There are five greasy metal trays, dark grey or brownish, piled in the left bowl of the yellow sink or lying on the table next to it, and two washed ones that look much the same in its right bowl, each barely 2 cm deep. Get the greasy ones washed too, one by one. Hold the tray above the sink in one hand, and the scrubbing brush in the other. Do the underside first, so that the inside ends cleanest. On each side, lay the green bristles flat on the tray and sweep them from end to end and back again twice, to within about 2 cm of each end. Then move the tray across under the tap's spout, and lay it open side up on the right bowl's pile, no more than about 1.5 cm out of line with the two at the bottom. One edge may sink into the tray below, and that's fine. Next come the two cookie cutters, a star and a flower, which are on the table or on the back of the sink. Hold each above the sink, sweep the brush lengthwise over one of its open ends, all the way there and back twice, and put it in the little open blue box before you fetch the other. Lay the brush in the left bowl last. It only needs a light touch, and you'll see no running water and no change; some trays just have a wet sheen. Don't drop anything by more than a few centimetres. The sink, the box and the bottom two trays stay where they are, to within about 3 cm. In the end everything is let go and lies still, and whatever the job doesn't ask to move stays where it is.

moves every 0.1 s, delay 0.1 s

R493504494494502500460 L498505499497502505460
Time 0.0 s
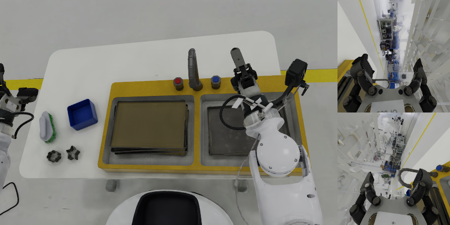C563 R522625352485496599523597507113e537630209 L368628357511498599500400498112e358626213

R486507487487503500460 L497509497494505510460
R474509477481504501460 L494514494490508517460
R469512472476505501460 L492518493488510521467
R464512470475505501460 L490518493487511522479
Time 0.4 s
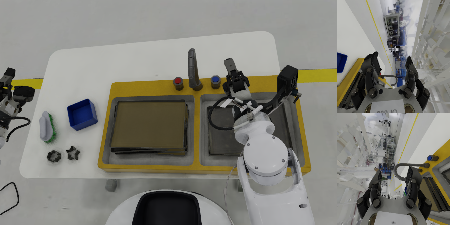C563 R516631347492520598522596482063e535631206 L367633356519510598518402507064e351622214

R464510471475505501473 L490519493487511522490
R463510473475505501488 L491519493487511523500
R462508476475506501500 L492521493486511523500
R461510479475506502500 L491520493486511522500
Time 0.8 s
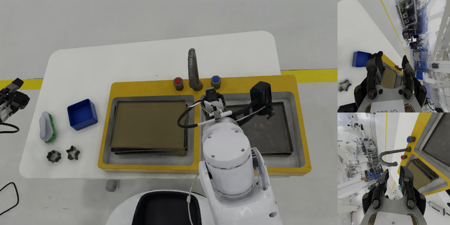C563 R504638337499554584517583447029e528633208 L363641353526535590549415519048e338612216

R463523471467506497500e546481577 L490520493487511522500
R457536463459506495500e517485583 L489522492487511523500
R453544457452506493500e563422640 L488524492486510523500
R447547456449505492500e559386664 L486527491485509522500
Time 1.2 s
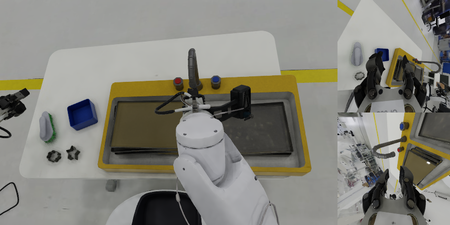C563 R487640336495569572503572431029e537628229 L359651350522562575580444523048e329602223

R461558451443508486500e535381659 L486528491485508522500
R482571449437513480500e504388639 L482535489485505522500
R496573455437516476500e475403615 L481541487484503522500
R494570469447517476500e451429588 L478551486484500520500
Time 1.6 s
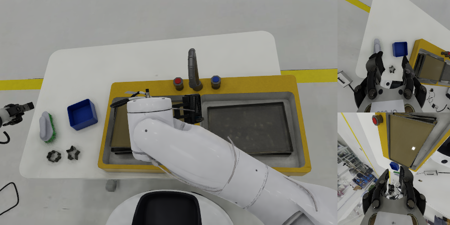C563 R464653328487590541505542409029e541614256 L353664346507579561593474524048e328598230

R480561483460515480500e431455563 L479556489486499517500
R472543499480509488500e437476536 L485550497490498511500
R469529505495502496500 L492539505495499505500
R483515501 L497519507
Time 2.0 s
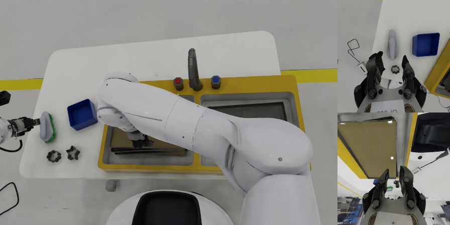C563 R456676321506600498495498400029e524599278 L344684343488587547596499528048e332602238

R494505499 L499507502
hold
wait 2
R499508499
R497516497
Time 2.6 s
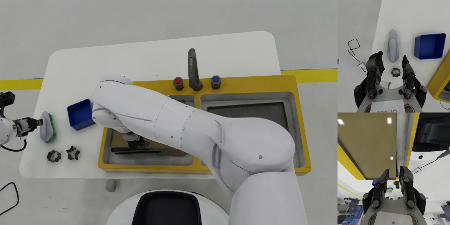C563 R453679322506600498494498400029e519600278 L344687344487588546596499528048e334604240

R496527494500498500500
R496534494e490503499
R499531495e490501500
R502523499
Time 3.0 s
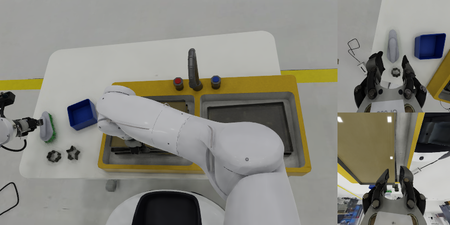C563 R451689320506600498496498400029e516602277 L344687344487588547596499528048e334604240

R500511501
R499505498
hold
hold
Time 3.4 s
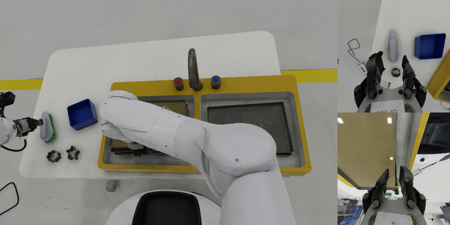C563 R452694320506600498496498400029e515602277 L344687344487588547596499528048e334604240

hold
R500502499
R500503499
R500503500
R500503500
R500503500
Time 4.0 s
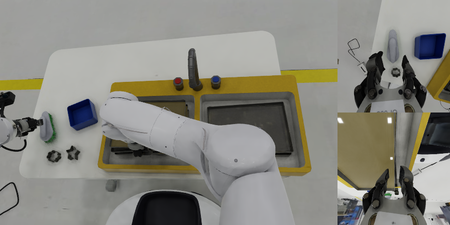C563 R452695320506600498496498400029e514603277 L344687344487588547596499528048e334604240

R500503499
R500503499e498495503
R500503500e498494504
R501502502
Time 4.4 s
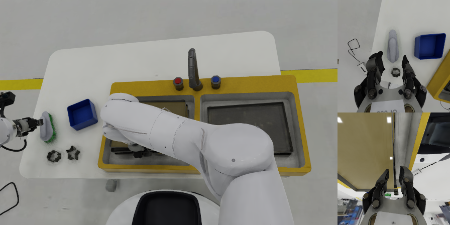C563 R451696319506600497496498400029e514602277 L344687344487588547596499528048e334604240

R501502501
R500500500
hold
R500499500
hold
R501498500
R501498500
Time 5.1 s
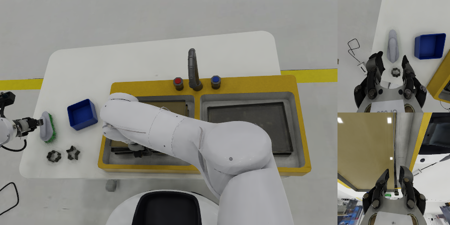C563 R451696320506600498497498400029e514601278 L344687344487588547596499528048e334604240

R501498500500500500472
R502499501500500500472
R501499501500500500484
hold
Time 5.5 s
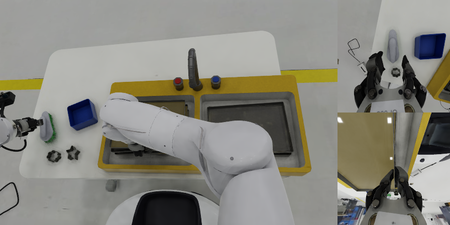C563 R451695319506600498497498400002e514601278 L344687344487588547596499528048e334604240

hold
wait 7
L500507501
L499513502
L498522504
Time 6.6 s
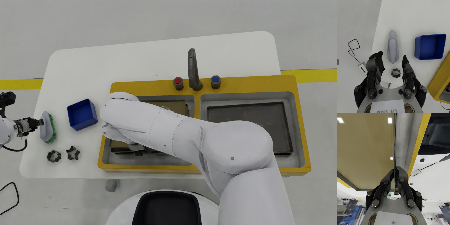C563 R452695320506600498497498400002e514601278 L344689345487587547596499528048e335605240

L497527507500499500500
L497529509
L497528511
L497519509
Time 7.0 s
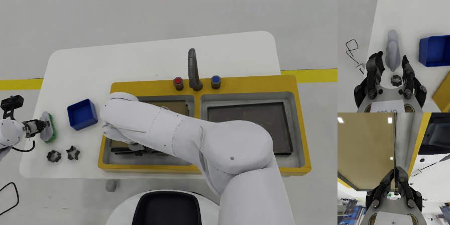C563 R452695320506600498497498400002e514601278 L342700348487587547596499528048e341610244

L498511506
L499504503500499500460
L501503500499499500460
L502503497499500500464
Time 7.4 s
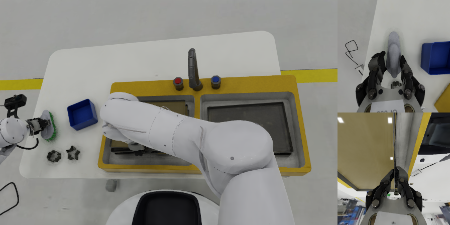C563 R452695320506600498497498400002e514601278 L341702351486587548596500529032e344611247

L502505494498500500473
L502505494498500499473
L502505494498500499474
L502505494
L502505494
L502505494
L502505494
L502505494
L502505494
L502505494
L502505494
R501485500501499500499 L501490492
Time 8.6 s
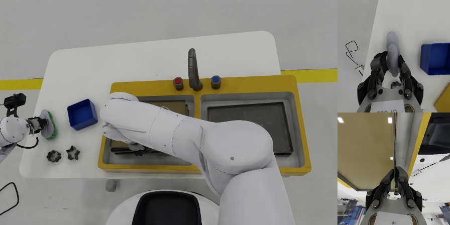C563 R452695320506600498497498400002e515601278 L341701351486587548596500529026e343611247

R501470500502498501499 L499475490
R502461502507491507499 L499453491501501497478
R505459502512485511499 L500436493503501495478
R510468500514482512499 L512439492506503486478
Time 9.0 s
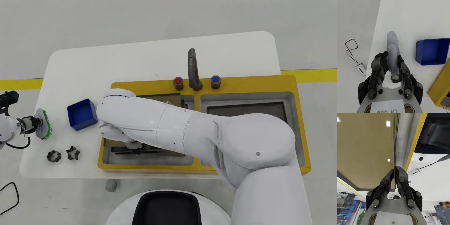C563 R451682320498600507509507401002e525596278 L343686348491588547596495528023e335605241

R511476499515481513499 L525449491509505478490
R511481498514480512499 L528460489510505476490
R510481499514481512499 L529465489509505476490
R508481501514481512499 L530468489509505475490
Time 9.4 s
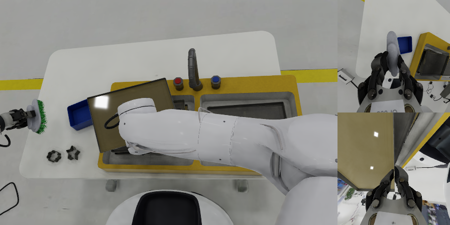C563 R451671320475593525533533412002e544591273 L355667344525578557589459518023e327598230

R508481501514481511499 L530468490510505475490
R507481503514481511499 L530469489509505475490
R505481504514481512499 L531470489509505474490
R504482506514481511499 L532470490509505474490
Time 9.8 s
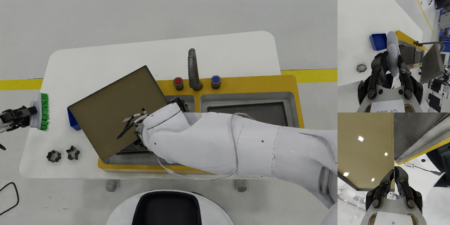C563 R451662320451581533549557434002e555587267 L369653341556554563568426503023e327597223

R502481508514481511499 L532473490509505474490
R500481510514481511499e511497490 L531473491509505474490
R500482512515481511499e507499493 L531473491509505474490
R497482513514481512499 L532473492509505474490
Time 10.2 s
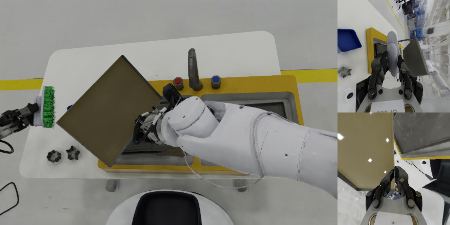C563 R449652321429564531553576464002e560584263 L383641336576521562535407488023e331604219

R496482514514481511499 L533474492509504474490
R494482516515481510499 L543472497509504475490
R492481515515480511499 L553471500508505476490
R490481516514480511499 L561470508507504482490
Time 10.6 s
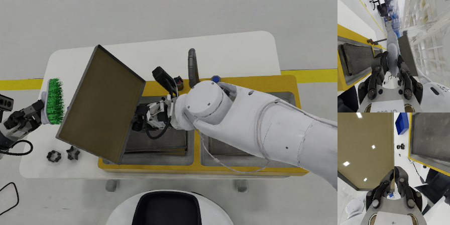C563 R447644323415548521548588492002e559584265 L397632334580490559504403478023e339613219

R489481519515480510499 L563473514505503488490
R489484516513484509499 L553476514503502493490
R491488513509488507499 L542481512501501497490
R495494507504494503499 L521489506
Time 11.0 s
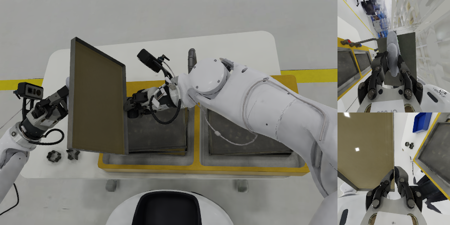C563 R444636327406533503533592523002e550586271 L420623339580476556489404474023e350622225

R497498504 L508493501
R498498501e499504499
R499498501
R499498500
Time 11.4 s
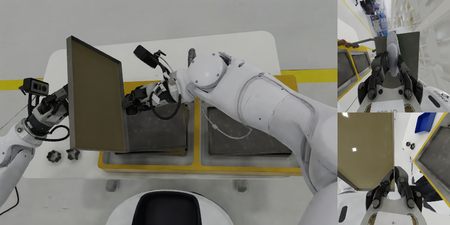C563 R443636328405533503532592524002e548587273 L423622339580475555488404474023e352623226

hold
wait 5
L506499501
L512497501
L515497500
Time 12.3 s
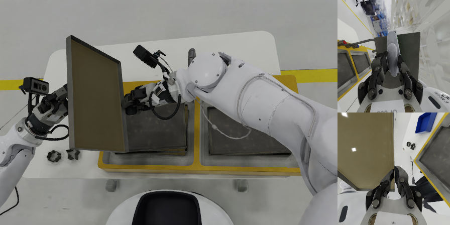C563 R443636328405532503532592524002e548587272 L424621339579475555489404473023e352624226

L514497499
L510499498
L508499497
L507502485
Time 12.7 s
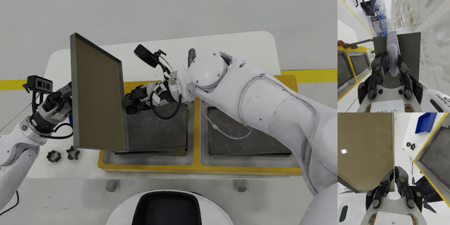C563 R443635329405532503532592524003e548587272 L426620340579475556489404473023e353624226

L509505472
L510509454
L510512444
L510513442
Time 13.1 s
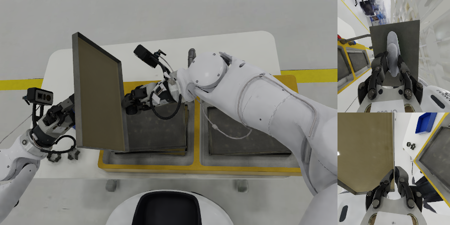C563 R443635328405532503532592524003e548587272 L429622325579474555488405472023e351623216

L510512446
L507508464
L504505481
L500499506
